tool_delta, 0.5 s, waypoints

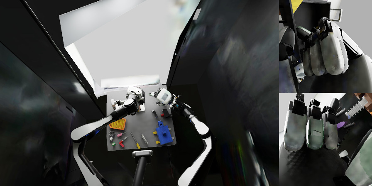R 85 1115 487, -77 62 -15, 60 62 -50, 69, tips 45 116 73, 50 24 82, 23 78 2, 36 76 -13, 48 75 -28. L -56 1023 416, 31 95 -10, 3 10 99, 2, tips 29 -89 61, 33 -65 66, 9 -85 -1, 27 -83 -16, 40 -82 -29. Camera 1189, -2 90 43, 100 2 0

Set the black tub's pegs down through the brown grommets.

R500500500500500500505t500499500i500501500 L499503522490532487498
